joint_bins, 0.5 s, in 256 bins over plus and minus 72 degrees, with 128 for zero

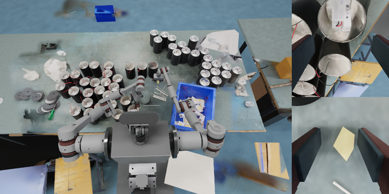R joints 150 -99 -101 -33 -1 75 20, 722 -158 18, 34 -3 -94, -9 -100 0, 42. L joints -135 -107 154 -98 -50 139 -26, 358 64 250, -9 22 -97, -93 -38 1, 64. Camera -192 -24 1414, 47 -1 -88, -3 -100 -1

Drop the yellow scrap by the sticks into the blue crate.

129 128 128 128 128 128 128 144 128 128 128 128 128 128 128 214
